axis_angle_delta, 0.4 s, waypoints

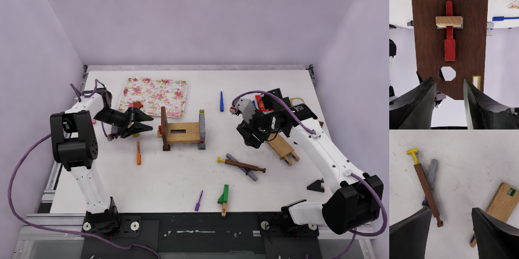R 268 -176 173, 35 42 -84, 84 -54 7, 49. L 349 193 122, 2 -79 -62, 100 2 0, 37. Camera -189 24 952, 53 -1 -85, 0 -100 0

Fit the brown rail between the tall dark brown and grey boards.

right position: -2.8 5.2 -8.0; rotation: -0.06 0.32 0.95 17.0; gripper: 5.0
left position: 0.0 -0.1 -0.1; rotation: -0.96 0.23 0.17 0.7; gripper: 3.7
